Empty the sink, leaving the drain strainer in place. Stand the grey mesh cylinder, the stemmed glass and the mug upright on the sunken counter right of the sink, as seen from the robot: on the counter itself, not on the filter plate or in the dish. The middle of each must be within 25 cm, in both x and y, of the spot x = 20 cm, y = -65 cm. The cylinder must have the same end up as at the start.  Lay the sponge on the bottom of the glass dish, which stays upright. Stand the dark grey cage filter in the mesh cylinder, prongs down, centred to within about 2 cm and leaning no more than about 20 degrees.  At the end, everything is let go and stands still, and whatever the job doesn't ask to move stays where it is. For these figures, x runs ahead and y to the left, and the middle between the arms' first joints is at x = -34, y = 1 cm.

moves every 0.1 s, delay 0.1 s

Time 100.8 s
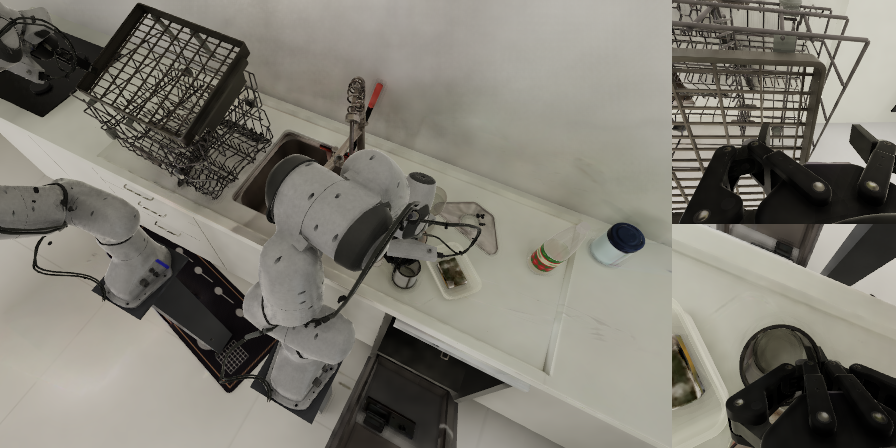C560 R546770366491595469401495512007e497621327 L308685495521587545411498546089e317626348

hold
hold
hold
hold
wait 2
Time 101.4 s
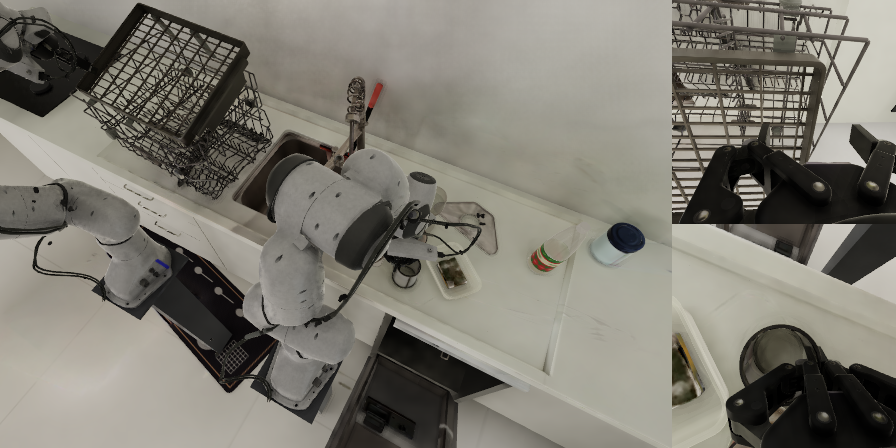C560 R547770367491595469401494511007e497621328 L308685495521587545411498546089e317626348

hold
hold
R499499499500501500529
R499499499500501500529
R499499499500500500527
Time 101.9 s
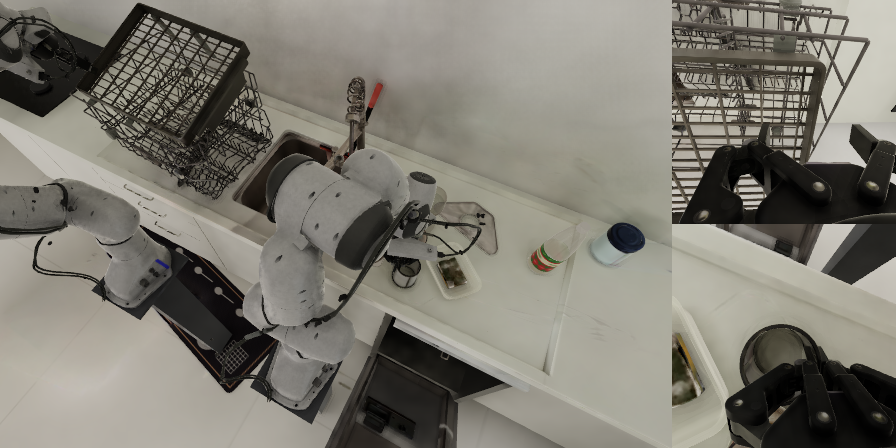C560 R547770367491595469401494512008e497621328 L308685495521587545411498546089e317626348

R499499499500500500518
R500485504500500500510
R502471509
R503454514
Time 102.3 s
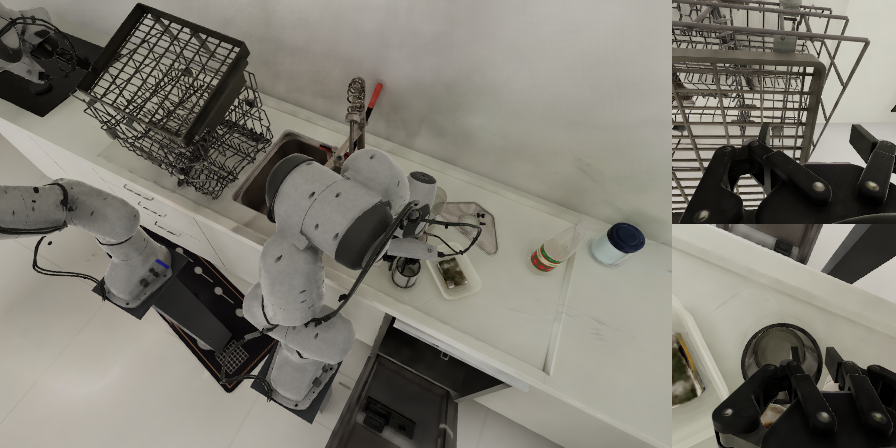C560 R547770367491595469401494512035e497621328 L308685495521587545411498546089e317626348

R504443517
R499437519502499499500
R494436519503499498500
R478438520508496494540
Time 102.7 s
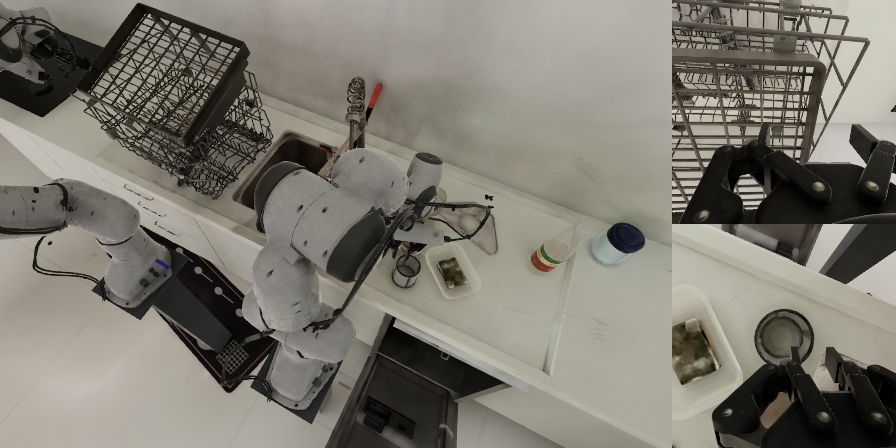C560 R548755373491595470401494511035e493619320 L308685495521587545411498546089e317626348

R463440522512495491540
R455448518513494490540
R451456511513493489540
R453466505513494489534
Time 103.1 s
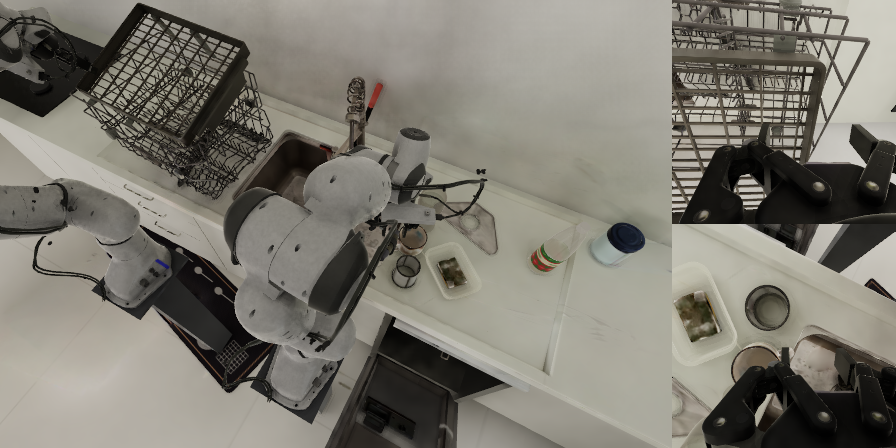C560 R540739383498598481400499504060e485617306 L308685495521587545411498546089e317626348

R457473503513494489525
R460482505513494490516
R461488507512494490508
R461495510511494492500
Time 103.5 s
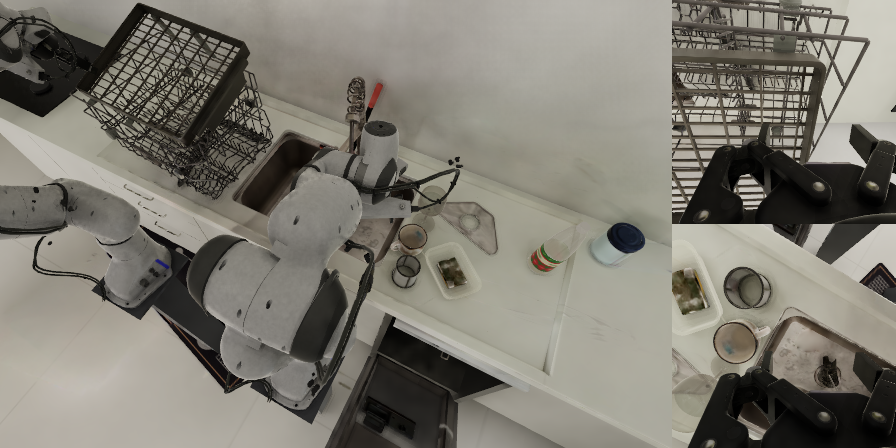C560 R526731386505600493400505498089e478618291 L308685495521587545411498546089e317626348

R460500512510494493500
R460505513509495495500
R460509514508496497500
R460513515507496499500
